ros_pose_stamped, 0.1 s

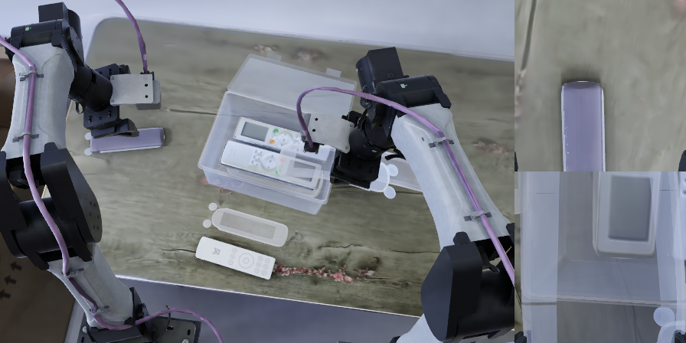R 318 -84 167, -1 28 -96, 99 -11 -4, 57. L 366 291 164, 13 -34 -93, -97 -22 -6, 66. Camera -13 15 949, 36 5 -93, 13 -99 0
right_pose: {position: {x: 0.3184, y: -0.0840, z: 0.1668}, orientation: {x: -0.740, y: -0.657, z: -0.090, w: 0.110}}
right_gripper: {position: 0.0575}
left_pose: {position: {x: 0.3662, y: 0.2911, z: 0.1643}, orientation: {x: 0.763, y: -0.619, z: 0.161, w: 0.092}}
left_gripper: {position: 0.0664}

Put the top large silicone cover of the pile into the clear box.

right_pose: {position: {x: 0.3429, y: -0.0157, z: 0.1737}, orientation: {x: -0.755, y: -0.637, z: -0.114, w: 0.101}}
right_gripper: {position: 0.0438}
left_pose: {position: {x: 0.3679, y: 0.3576, z: 0.1698}, orientation: {x: 0.772, y: -0.602, z: 0.184, w: 0.090}}
left_gripper: {position: 0.0665}
